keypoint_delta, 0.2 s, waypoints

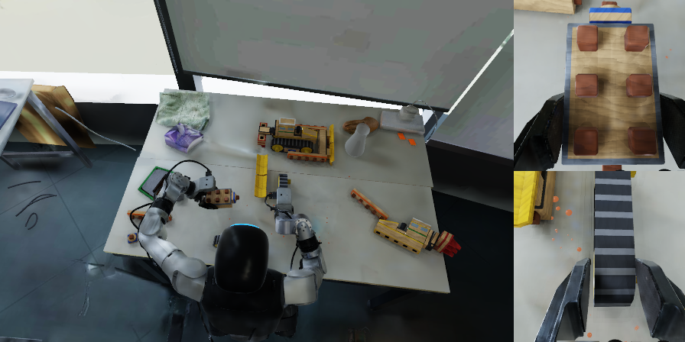R 101 1047 469, 7 73 68, 100 -6 -3, 31. L -146 1034 493, 70 71 0, 2 -2 -100, 63. Camera 1107, 0 86 51, 100 0 0

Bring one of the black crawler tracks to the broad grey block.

R519499497532496502469500504 L498499500500501541500500460
